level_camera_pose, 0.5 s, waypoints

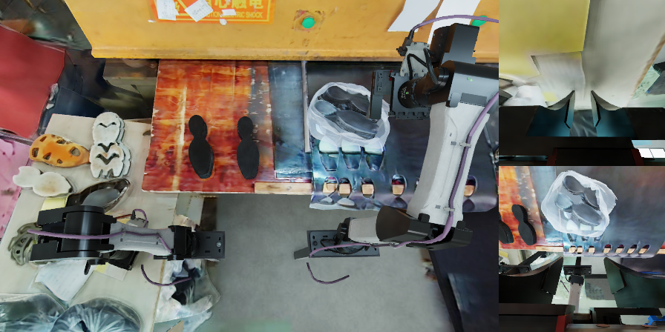R 332 601 347, -1 88 47, 100 1 -1, 87. L -397 1030 27, 1 100 0, 94 -1 -34, 32. Camera 1051, 1 94 34, 100 -1 0
R583650337499588547600501499087 L401758257501600500594499466032

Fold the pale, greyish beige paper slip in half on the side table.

L401761257501600501594500466032
